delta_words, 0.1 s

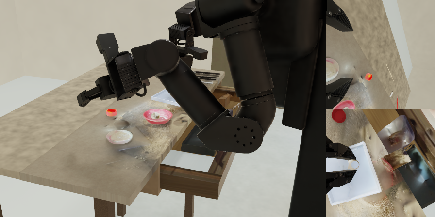R 71 524 1433, -1 100 0, -77 -1 -64, 24. L -192 407 1046, -44 57 69, 84 -2 55, 103. Camera 542, 0 38 92, 100 -1 0

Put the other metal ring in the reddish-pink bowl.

R left 1 up 2 near 1 tipaway 0 close 11
